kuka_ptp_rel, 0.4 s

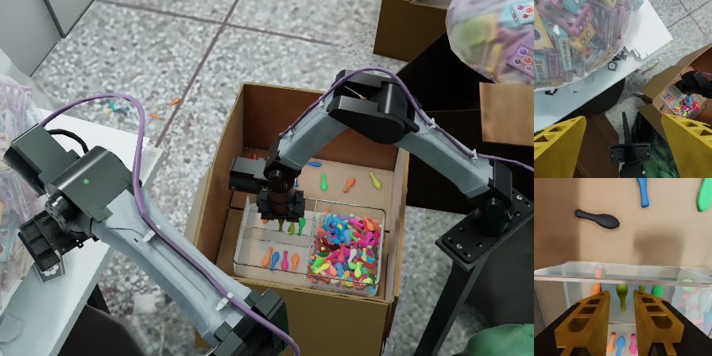R joints 39 144 84 -29 12 84, 341 -77 -144, 14 -15 -98, -71 -71 1, 25. L joints 12 78 98 -83 7 10, 277 349 303, 46 -2 -89, 0 -100 2, 93. Camera -279 463 1094, 47 -38 -80, -63 -78 0

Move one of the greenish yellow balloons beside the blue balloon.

R: PTP_REL {A1 -0.36, A2 2.14, A3 0.98, A4 1.15, A5 -0.04, A6 -0.37}
R: GRIP(26.2)
